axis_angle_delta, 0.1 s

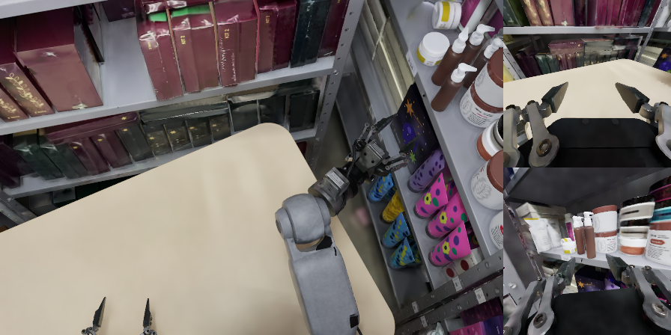R 550 -410 257, 56 -83 0, -83 -56 0, 62. L 306 205 111, 96 -17 -23, -17 -99 -1, 88. Camera 109 -29 1181, 39 -5 -92, -14 -99 0

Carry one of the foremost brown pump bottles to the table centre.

right position: 1.3 -1.9 -0.4; rotation: 0.63 0.04 -0.78 0.5; gripper: 6.2
